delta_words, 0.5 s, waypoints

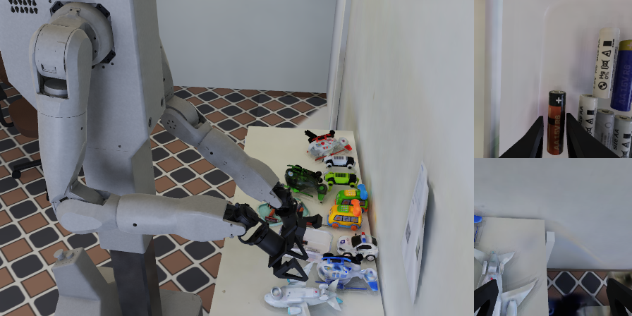R 175 1022 988, 78 59 -19, -13 -13 -98, 90. L 220 1287 1372, 36 93 5, -22 14 -97, 19. Base. Camera 1303, 0 56 83, 100 0 0

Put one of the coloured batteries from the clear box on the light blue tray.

R right 0 tipaway 0 close 1 L right 0 close 19 B500500500
